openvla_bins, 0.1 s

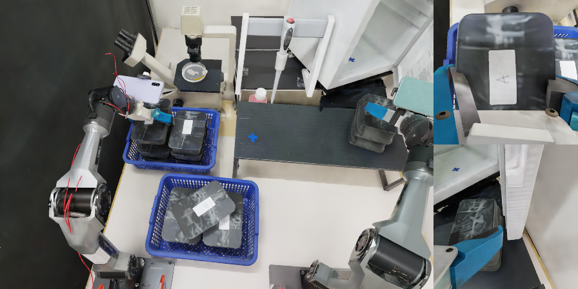R 521 -88 789, 35 -33 88, 90 36 -23, 108. L -227 -87 922, 20 2 98, 98 1 -20, 119. Camera 915, 0 -53 -85

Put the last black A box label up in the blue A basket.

131 125 137 127 125 125 218 128 130 132 124 127 129 203
